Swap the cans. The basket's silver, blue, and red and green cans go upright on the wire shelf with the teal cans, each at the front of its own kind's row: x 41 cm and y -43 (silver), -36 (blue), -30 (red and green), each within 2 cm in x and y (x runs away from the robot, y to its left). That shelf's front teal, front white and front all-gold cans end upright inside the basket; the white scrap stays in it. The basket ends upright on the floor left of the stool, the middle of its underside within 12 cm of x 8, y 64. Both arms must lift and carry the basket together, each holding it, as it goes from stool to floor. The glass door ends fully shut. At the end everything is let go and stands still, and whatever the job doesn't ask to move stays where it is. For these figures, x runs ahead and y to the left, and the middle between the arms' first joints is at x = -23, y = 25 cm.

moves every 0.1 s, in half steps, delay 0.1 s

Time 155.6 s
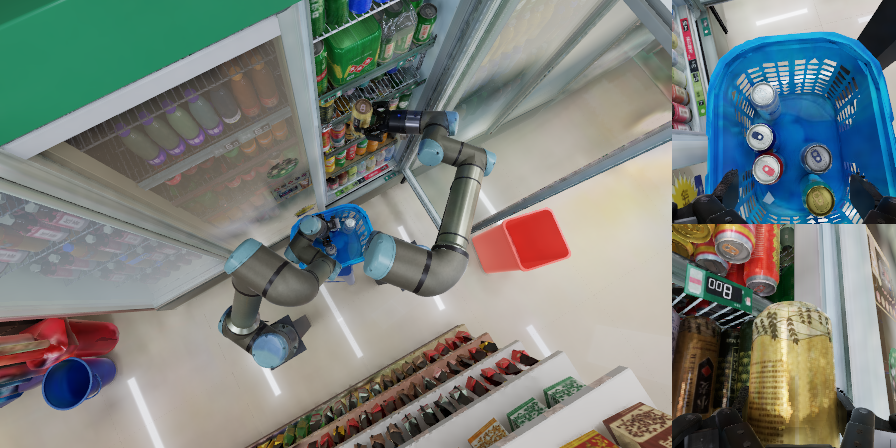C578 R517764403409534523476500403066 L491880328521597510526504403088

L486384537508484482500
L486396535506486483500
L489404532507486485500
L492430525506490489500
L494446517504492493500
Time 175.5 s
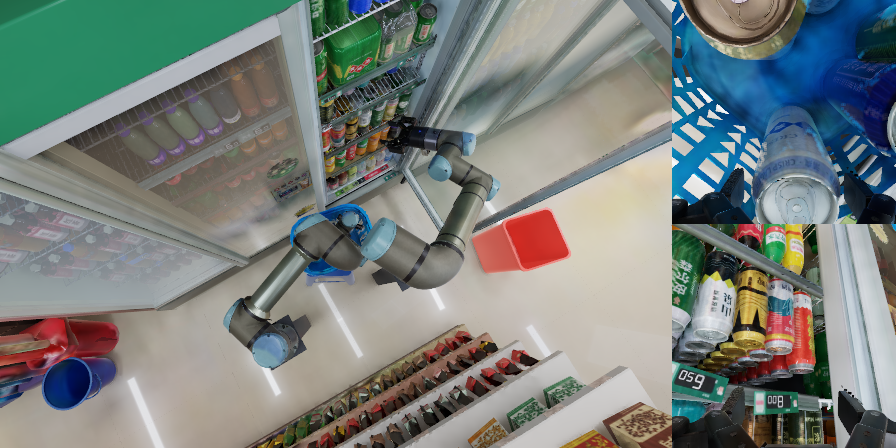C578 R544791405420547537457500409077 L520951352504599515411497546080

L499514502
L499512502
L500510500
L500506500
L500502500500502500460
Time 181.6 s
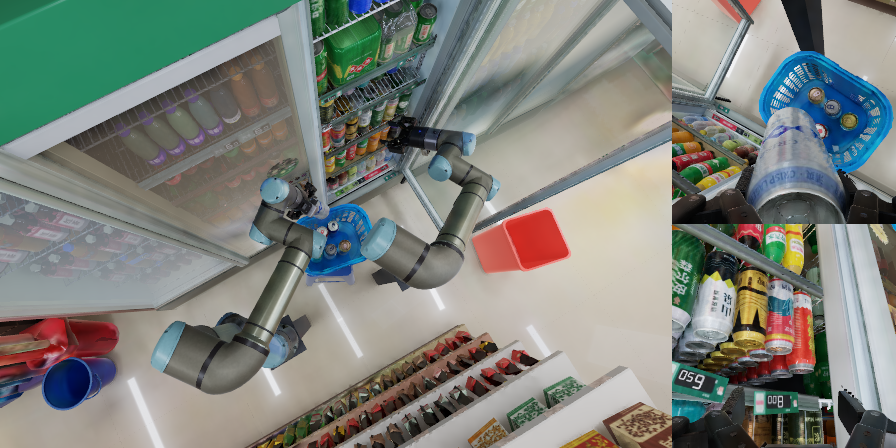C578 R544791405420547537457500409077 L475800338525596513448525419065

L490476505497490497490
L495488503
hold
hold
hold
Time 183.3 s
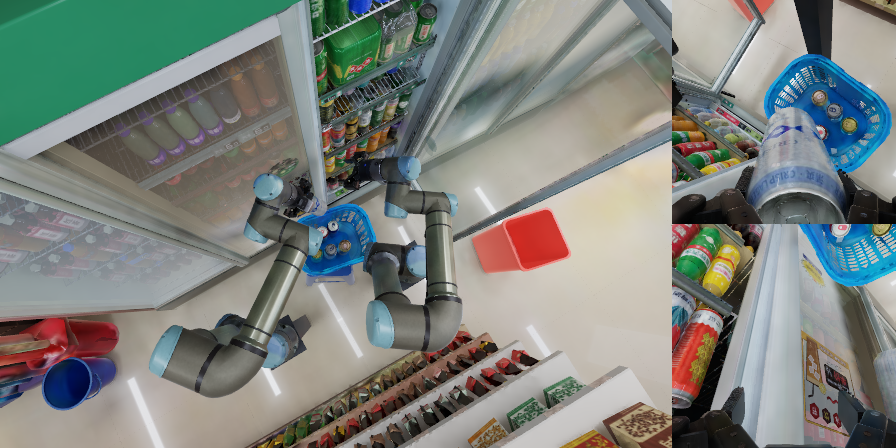C578 R502799366436573524470505405077 L473795339526596513453524415065

R442498382515508492500
R454492390518508497500
R465486400518508504500
R476484414515508507500
R483484429511508510500
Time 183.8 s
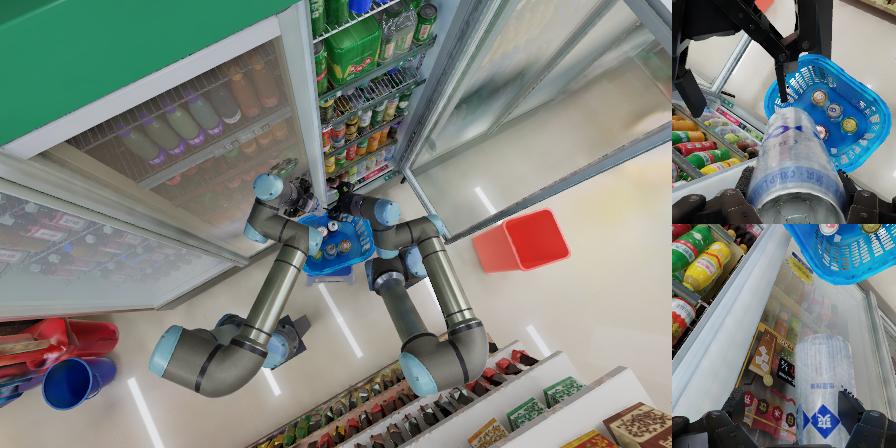C578 R491798341440571537465518408077 L473795339526596513453524415065

R490488448508506509500
R494492467506502506500
R499496485
R499498496
hold
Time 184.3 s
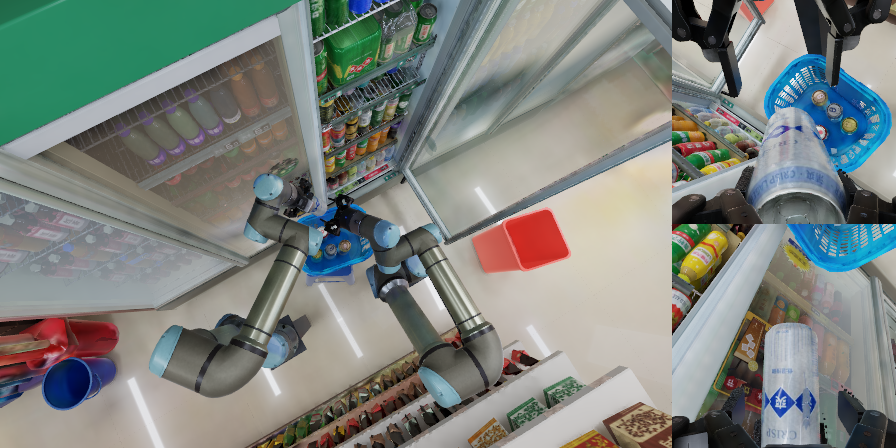C578 R489795332438566542462521410077 L473795339526596513453524415065

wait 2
L518488489
L534474480
L552458469
L557452468
L554458469
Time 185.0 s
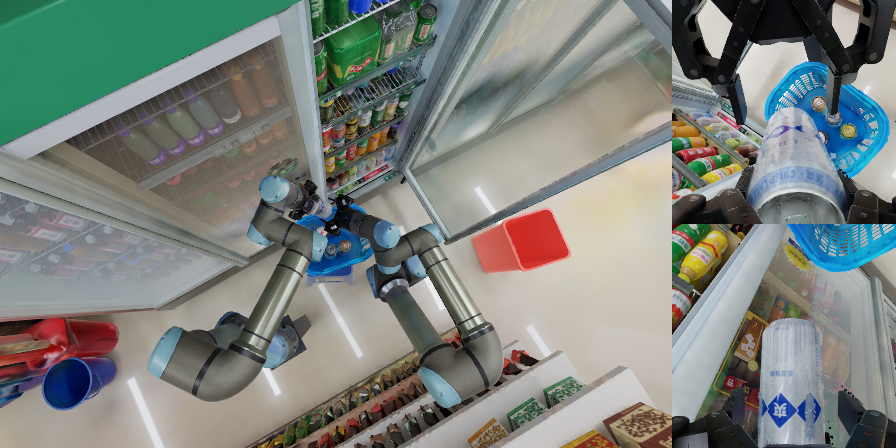C578 R489795332438566542462521410077 L479791335526596513453524415065

L544464474
L529476482
L519482487
L508492494
L503496499
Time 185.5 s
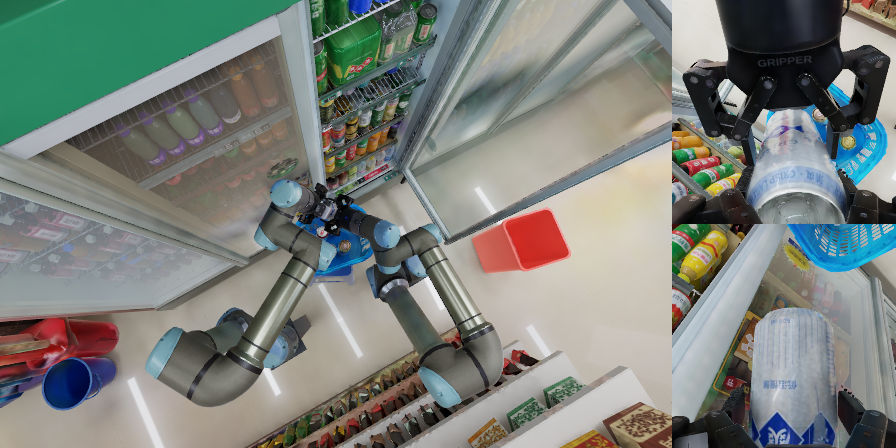C578 R489795332438566542462521410077 L487785331526596513453524415065

hold
hold
hold
R500500500500500500460
R500500500500500500460
R500500500500500500460
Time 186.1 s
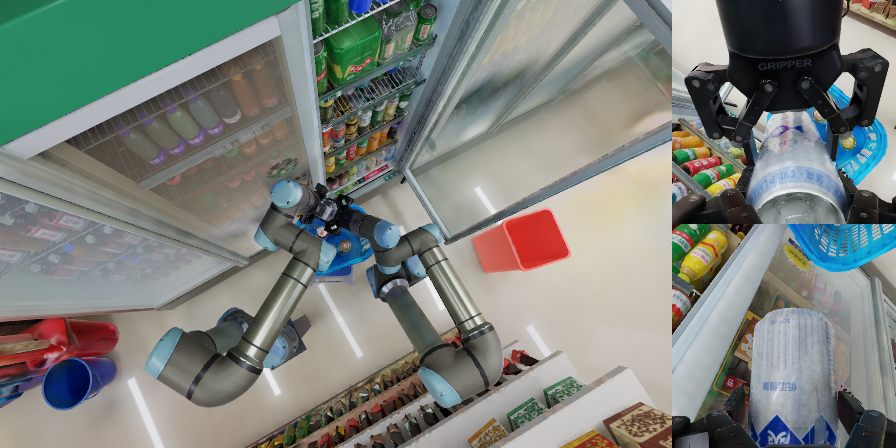C578 R489795332438566542462521410071 L487784331526596513453524415065

R500500500500500500460
R500500500500500500460
R500500500500500500460
hold
hold
L501500498500500500514
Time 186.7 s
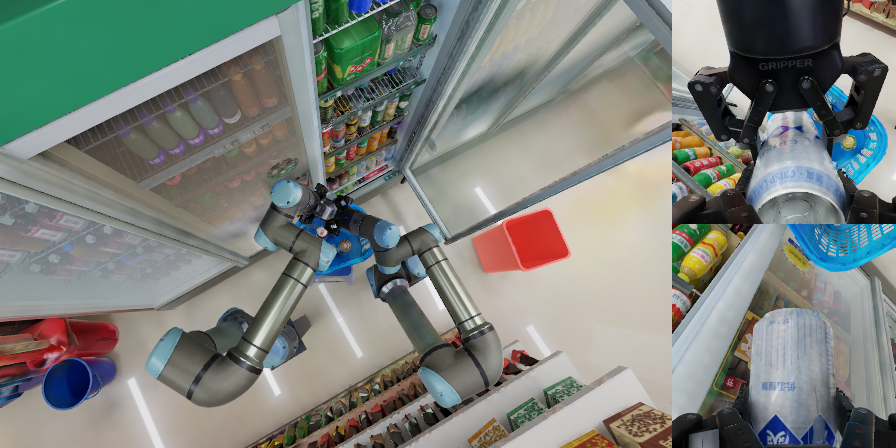C578 R489795332438566542462521410066 L487784331526596513453524415065

L501500498500500500513
L501498498500500500513
L500500500500500500509
L497486497
L493472496
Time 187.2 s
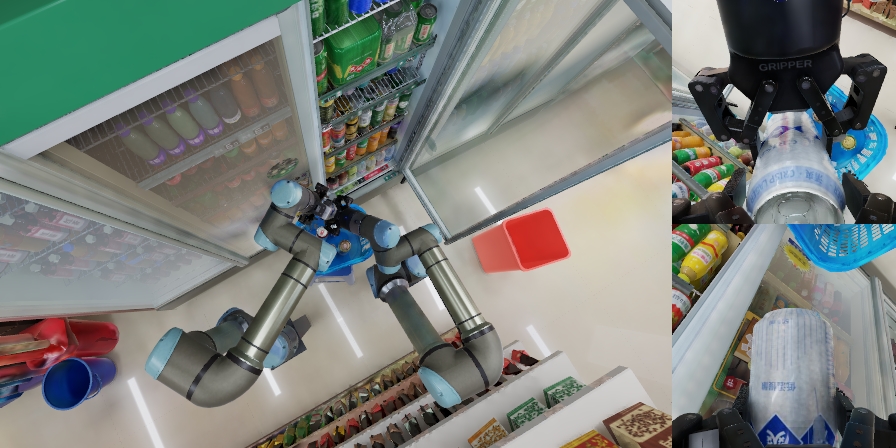C578 R489795332438566542462521410066 L487784331526596513453524415078

L480432489
L473404487
L444396478
L423414473
L405426469
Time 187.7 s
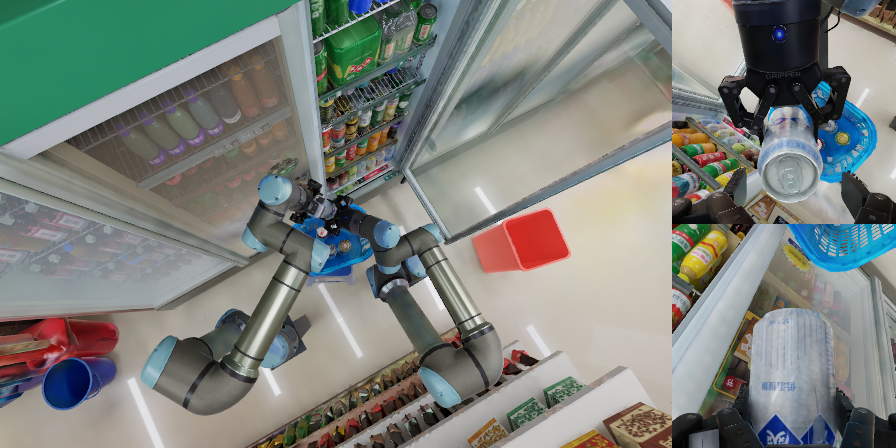C578 R489795332438566542462521410066 L480767328526596513453524415077

L407426469
L441452481
L475480492
hold
hold
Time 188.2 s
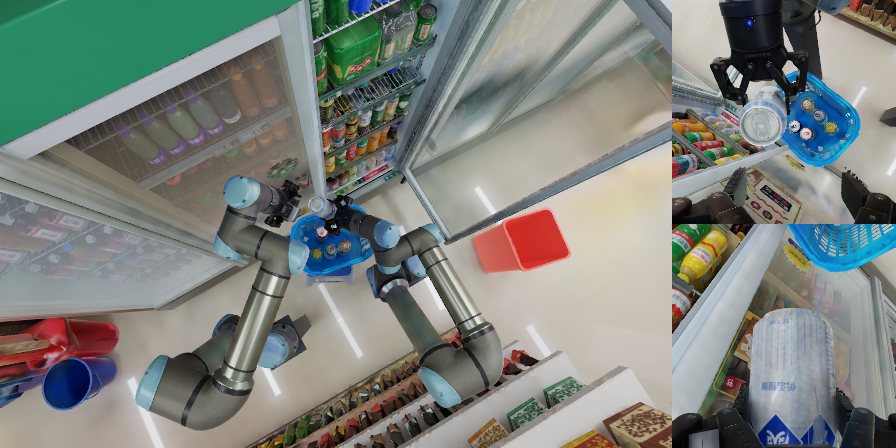C578 R489795332438566542462521410066 L466756323526596513454525415077

R504494514500504500490
R512482552501516503490
R528464612503534505490
R550450670506552508490
R576438717508566509490
R609434746509576511490
R645434764511584516490
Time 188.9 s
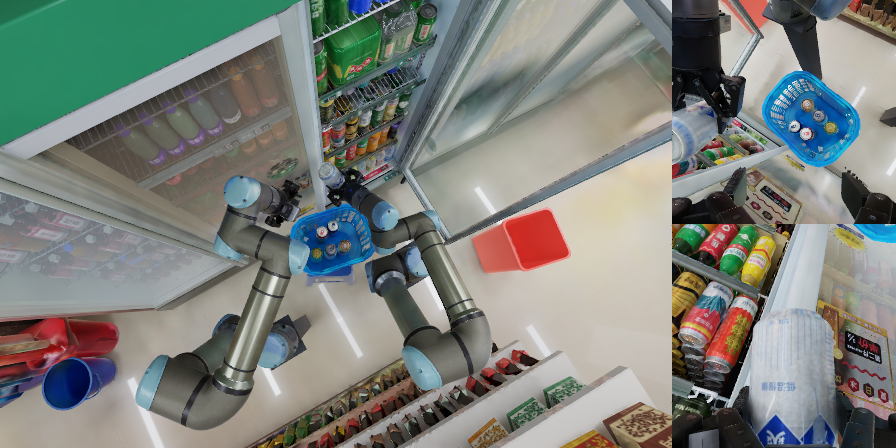C578 R499786364453561563433521429066 L466756323526596513453524415077

R604460671509556511490
R624466667512556514490
R656466678516564516490
R644472659514556515490
R649480635515554513490
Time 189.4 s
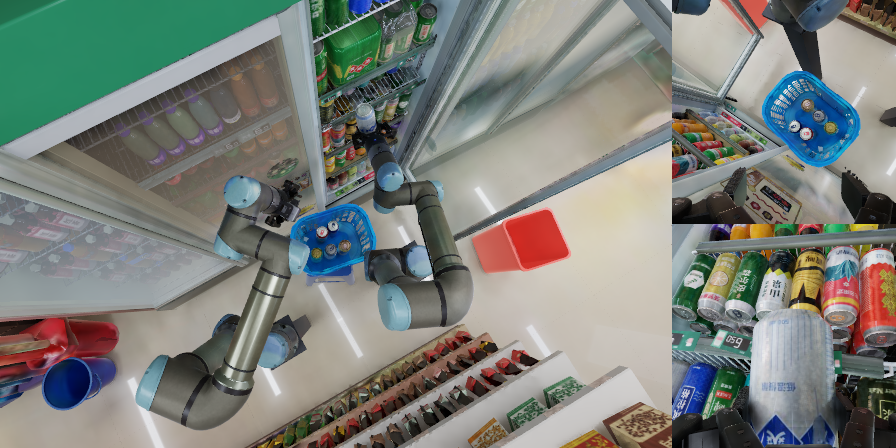C578 R531776410487550585404516476066 L466756323526596513453524415077

R670486629518556516490
R729488655525572521490
R699498612522560518490
R656502576519544513490
R600502543512528508490
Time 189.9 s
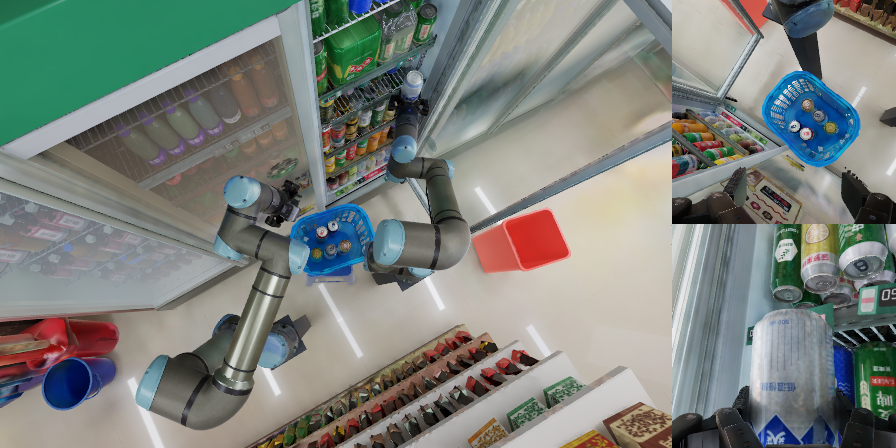C578 R571773438521537590402503521066 L466756323526596513453524415077

R547502517505512504490
R511498504
hold
R502496501
hold
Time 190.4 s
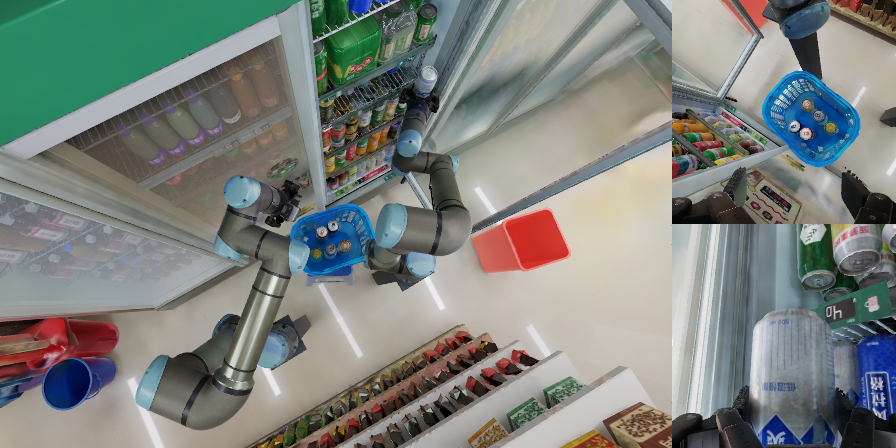C578 R580774442528535590404500529066 L466756323526596513453524415077

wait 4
L504506506502502501500
L513526525503508503500
L527556551504516506500
L542590579504522508500
L555620596505530510500
L564652605506536513500
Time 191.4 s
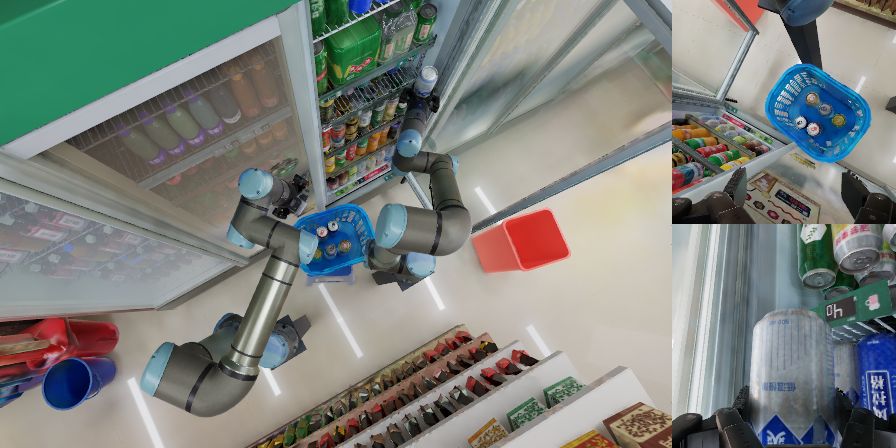C578 R580774442528535590404500530066 L472767333524596513444525421077

L572682608508542515500
L576710603510544516500
L578734591509548518500
L573752572509552518500
L565764551509554518500
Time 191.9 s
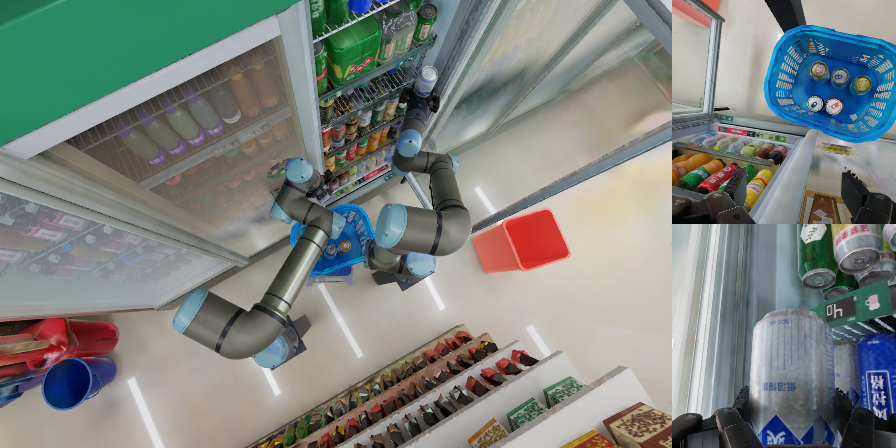C578 R580774442528535590404500530066 L488813356517598513418521446077

L556770529509556518500
L545768504508556520500
L533760483506556519500
L518744466506552519500
L505724451505550516500
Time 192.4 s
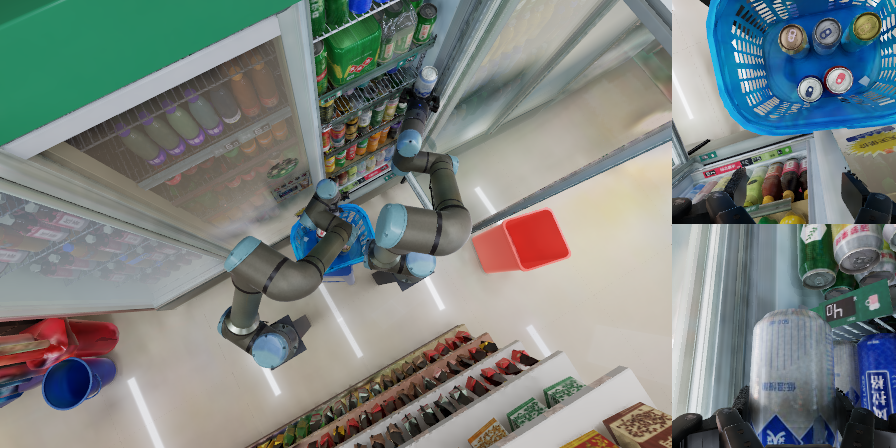C578 R580774442528535590404500530066 L499873360508599514401510488077

L494700441505546516500
L486674439504542514500
L481644441504534514500
L481612448503528511500
L482580458502522507500
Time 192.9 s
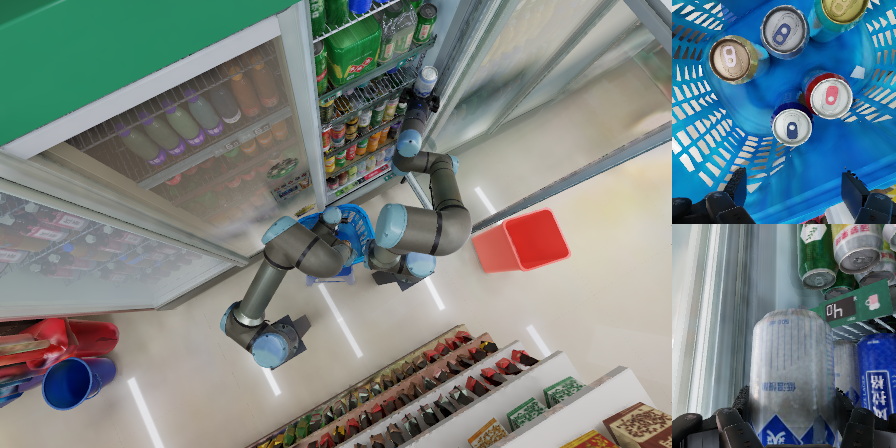C578 R580774442528535590404500530066 L497914347502599516402498521077

L487548475501514504500
L493522489499506502500
L499506497
L500500500
hold
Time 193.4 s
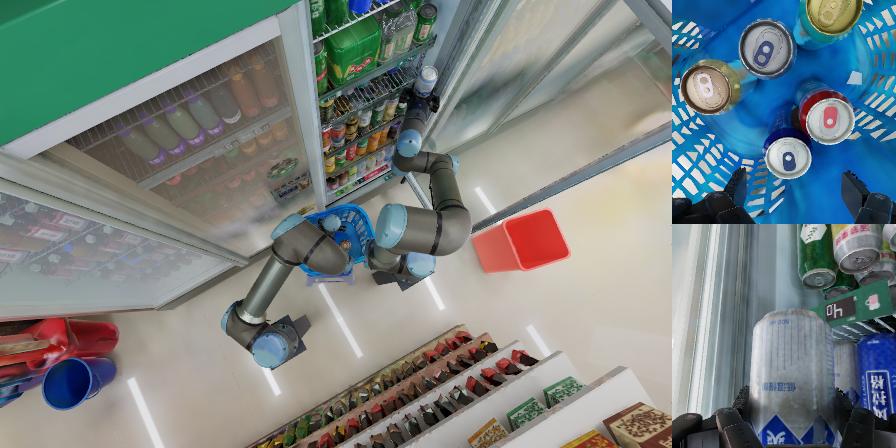C578 R580774442528535590404500530066 L495922343500599516404495529077

hold
R499500510 L501512503
R497500522 L503522505
R494502532 L502532507
R492504531 L500530506
R492504531 L500532506
R492504531 L502530507
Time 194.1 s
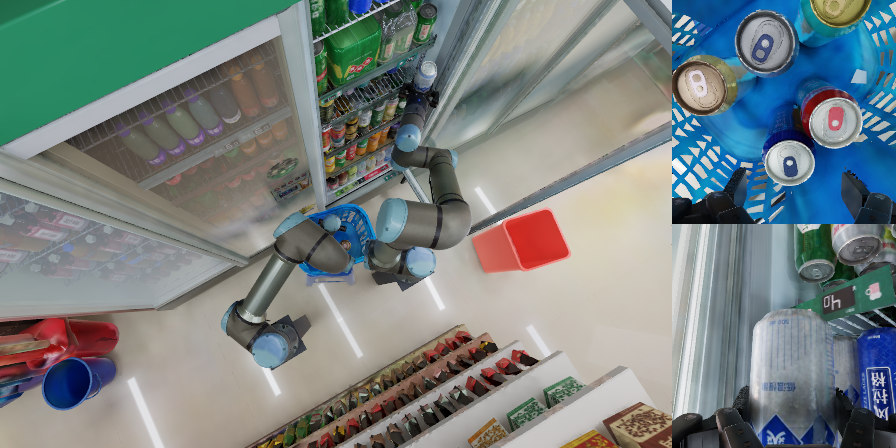C578 R579773447528534590405500530066 L496927343500599516404495529077

R492506531 L502532507
R492506531 L502530507
R492504531 L500532506500498500500
R492504531 L500530506
R494504532 L501532504
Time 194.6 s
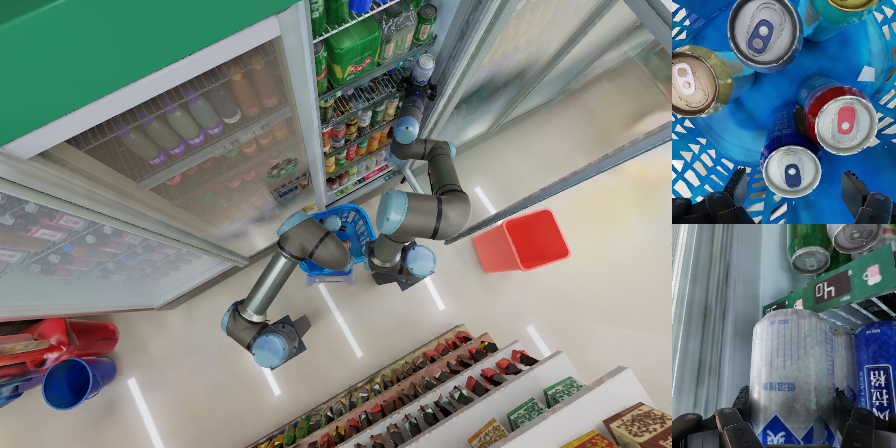C578 R578773454528534590405500530066 L496934345500599516404495528077

R494506532 L501532504
R494504532 L501532504
R494504532 L500530506
R494504532 L498530506
R494506532 L498532506
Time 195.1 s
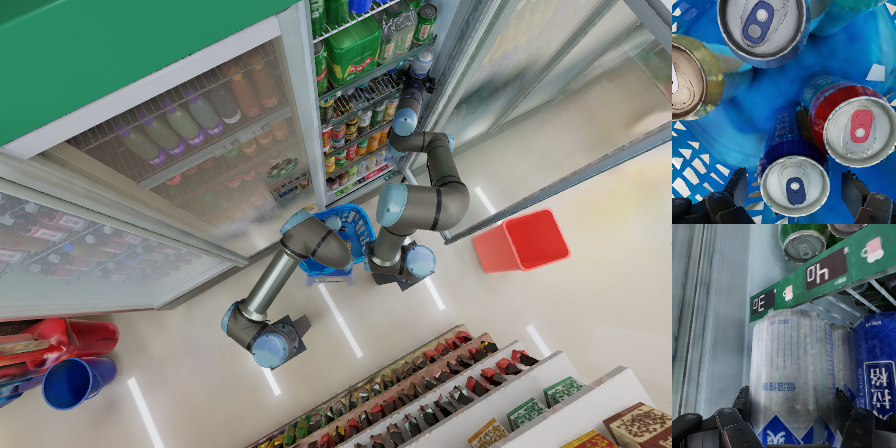C578 R577773461528534590405500530066 L496941346500599516404495528077

R494506532 L499532504
R496504532 L499532504
R498504533 L499532504
R498504531 L499532504
R498506531 L499524502
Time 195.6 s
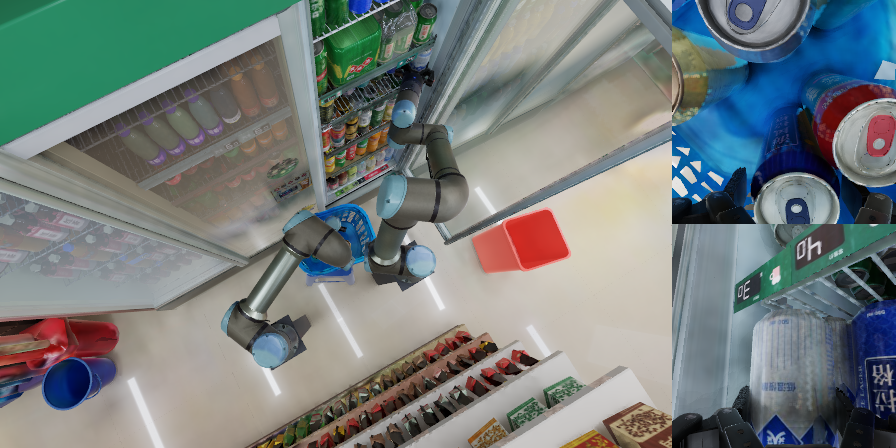C578 R577773468528534590405500530066 L496948347500599516404495528077

R496506530 L499518502
R498516520 L499510502
R497524510 L499508502
R497528501 L500504500500500500460
R497526501 L500502500500500500460
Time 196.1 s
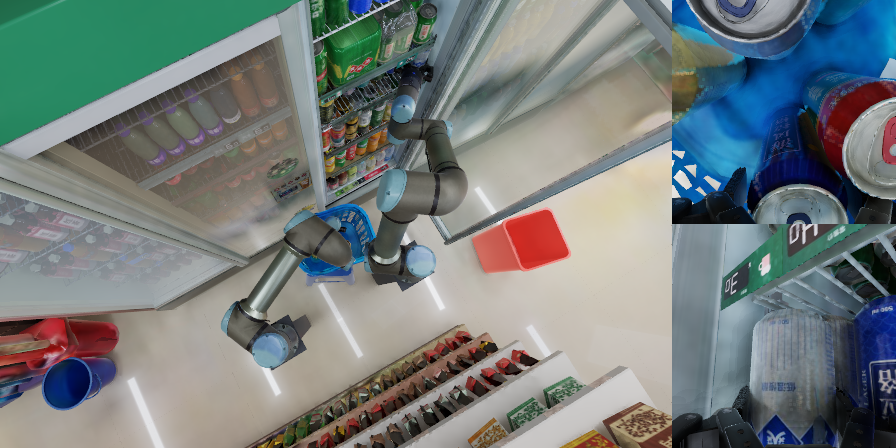C578 R577775473528534590405500530066 L496952347500599516404495528077

R496520499 L500500500500500500460
R496516499 L500500500500500500460
R496510499500500500514 L500500500500500500460
R497506501500500500510 L500500500500500500460
R498506499500500500510 L502488501
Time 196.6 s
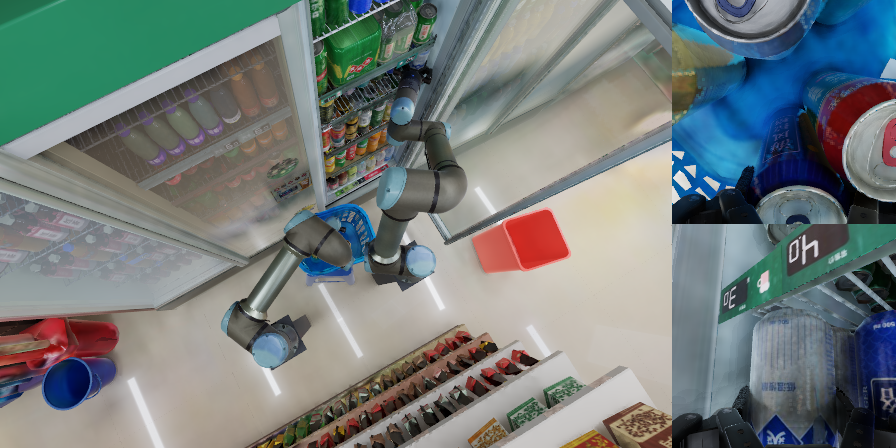C578 R576777473528534590405500530068 L496952347500599516404495528065

R498506499498500499506 L504478499
R498508499 L506468500
R497508501 L510466503
R493506489 L508464502
R490508480 L510464503
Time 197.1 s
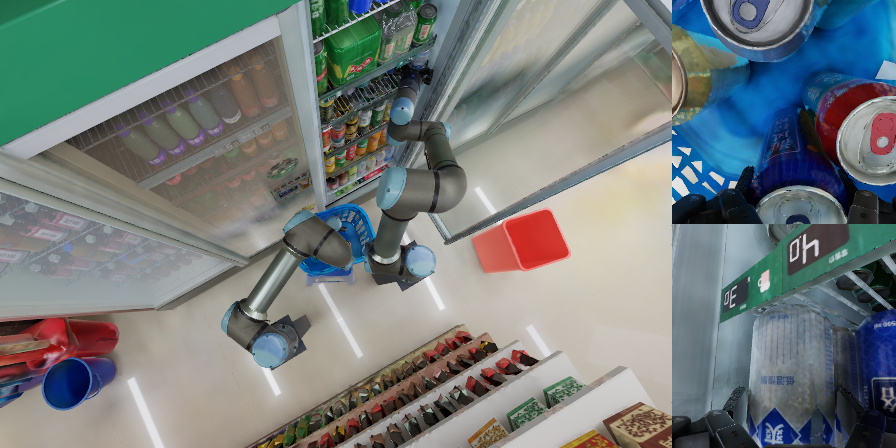C578 R576777473528534590405500530076 L497947347500599516404495528065

R489508469 L508466502
R488506471 L509466505
R491504470 L508466502
R493504470 L510464503
R495500469 L508466502
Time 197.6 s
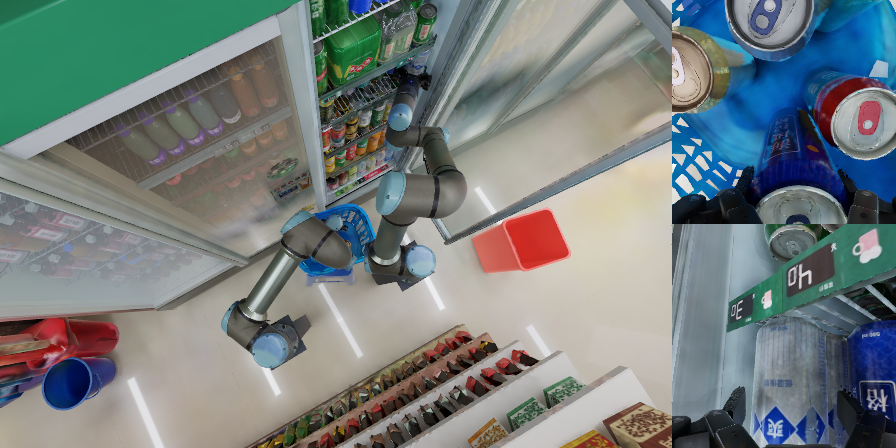C578 R575778467528534590405500530076 L498940347500599516404495528065

R497500470 L508464502
R499500470 L508466502
R502500469 L510464503
R504498470 L510466503
R504498470 L508464502
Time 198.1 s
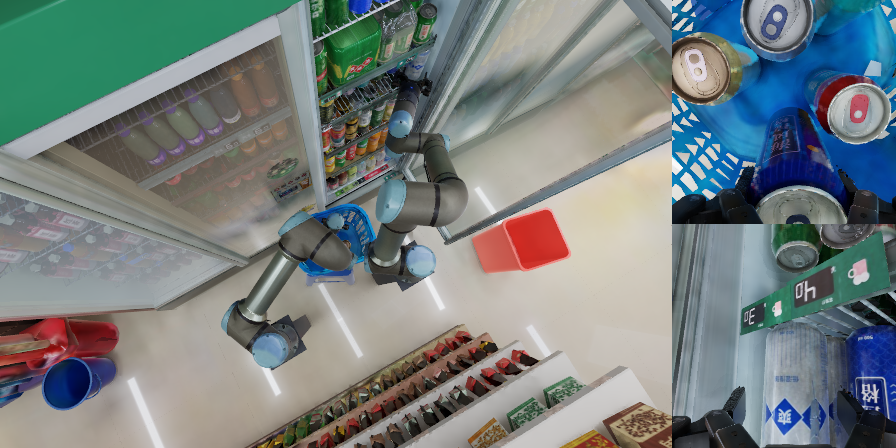C578 R575776460528534590405500530076 L499933347500599516404495528065

R503498472 L508466502
R506498470 L508464502
R506498470 L510466503
R506500470 L508466502
R502502482 L506476502
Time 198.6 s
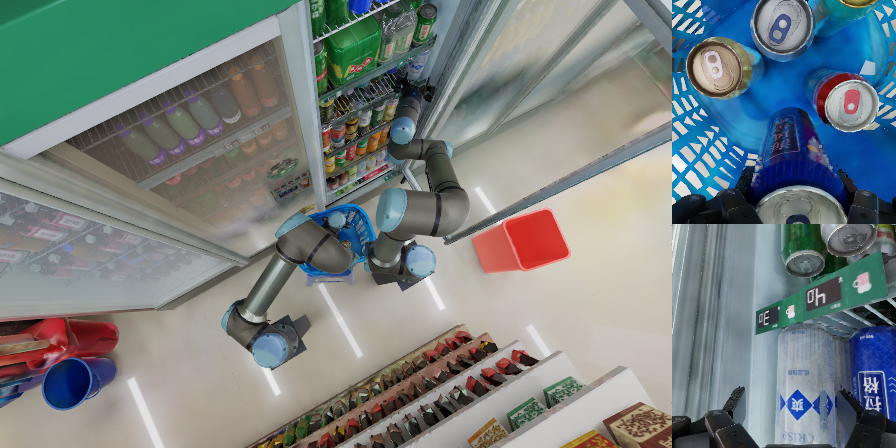C578 R576775453528534590405500530076 L501926347500599516404495528065

R502502482 L506478502
R502502482 L506476502
R502502480 L505476504
R507492477498498499512 L506470502
R510482470498498499512 L510464503
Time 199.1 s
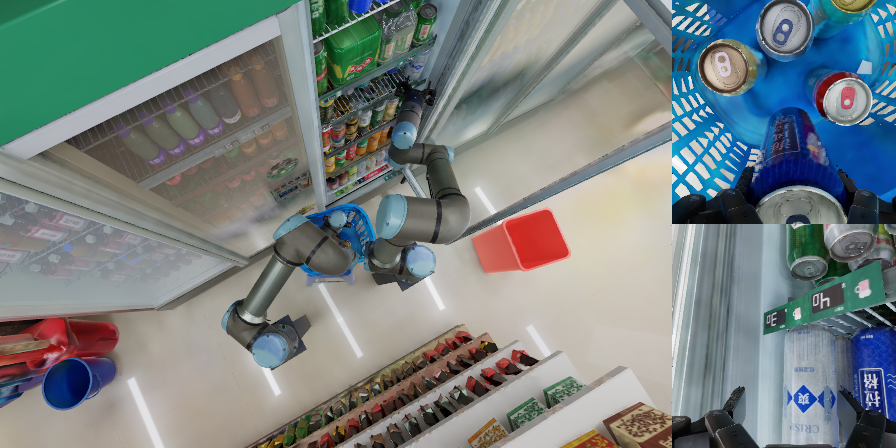C578 R577774449528534590405500530076 L502921347500599516404495528065

R512474462498500499511 L512450502
R512476462 L512444502
R508488475 L508460502
R504498489 L505480504
R498506499 L501498503
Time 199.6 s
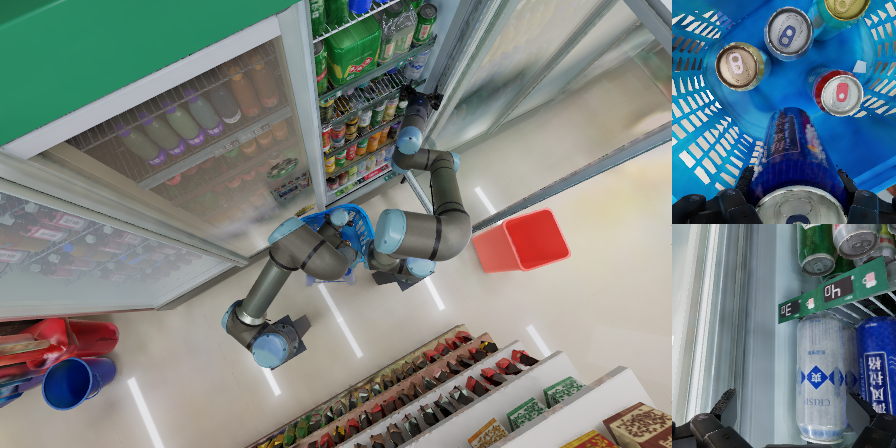C578 R579768442528534590405500530088 L503912347500599516404495528065

R498508499
R498506499
R498506499
R498506499
R498506499
R498506499 L506476502501498498490
R498506499 L510454501501496498490
R500504500 L490428486497484495490
L466422474496476492490
L435418460496466488490
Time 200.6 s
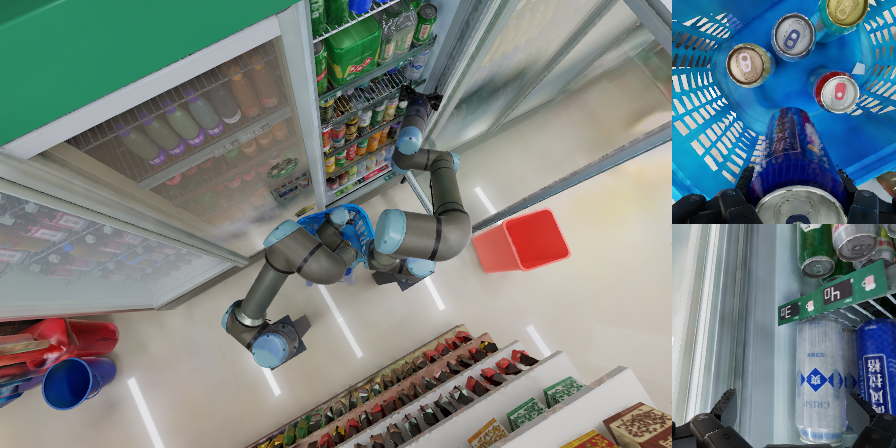C578 R579768442528534590405500530088 L503904346501599516403497523065

L426420457496464488490
L419420452494462487490
L422418455494464487490
L430408464494464487490
L438398471496464488490
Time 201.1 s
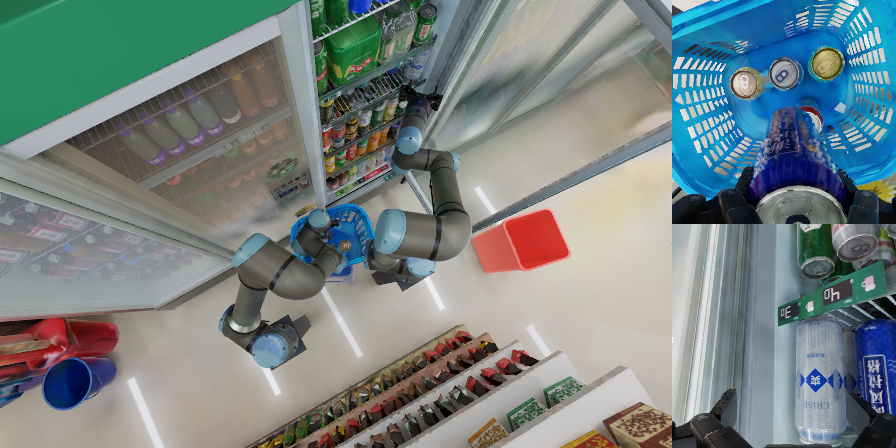C578 R579768442528534590405500530088 L486885336506599512400507494065

L453386483496464488490
L458384486496464488490
L472378497494464487490
L477378501494462487490
L487374508494462487490
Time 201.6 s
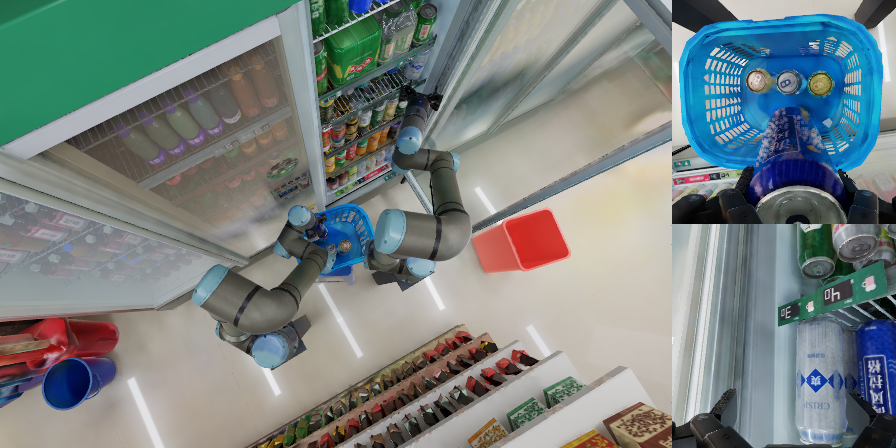C578 R579769442528534590405500530088 L476860332512599510407515466065

L489376509496464488490
L494374513496464488490
L496376513496464488490
L497374516494462487490
L496376513494464487490
